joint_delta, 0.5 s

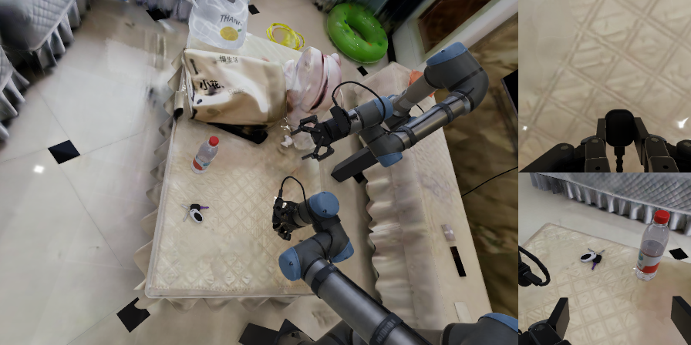R joints -21 -115 -95 -6 81 5, 449 102 294, 43 70 -57, 85 -53 0, 87. L joints -119 -94 -130 -46 90 -54, 295 255 63, 0 0 -100, 41 -91 0, 26. Camera 542 692 957, -6 -53 -84, -77 -52 38

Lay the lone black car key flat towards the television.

R500500500500500500501 L476444469585498472474
